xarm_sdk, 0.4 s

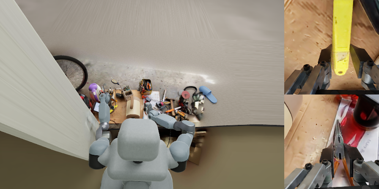R 614 -55 16, 67 23 -71, 33 -95 0, 17. L 560 307 26, 12 -10 -99, 63 78 0, 26. Camera -110 -4 1421, 53 -1 -85, 3 -100 3
right.set_servo_cartesian([614.1, -54.8, 15.9, -180.0, -44.8, 19.1])
right.set_gripper_position(139)
left.set_servo_cartesian([560.3, 307.5, 26.4, -179.8, 9.0, 141.1])
left.set_gripper_position(222)

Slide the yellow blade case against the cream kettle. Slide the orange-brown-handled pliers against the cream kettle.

right.set_servo_cartesian([602.7, -58.3, 33.0, -179.7, -45.1, 31.1])
right.set_gripper_position(0)
left.set_servo_cartesian([560.2, 307.6, 26.3, -179.8, 8.9, 141.1])
left.set_gripper_position(0)
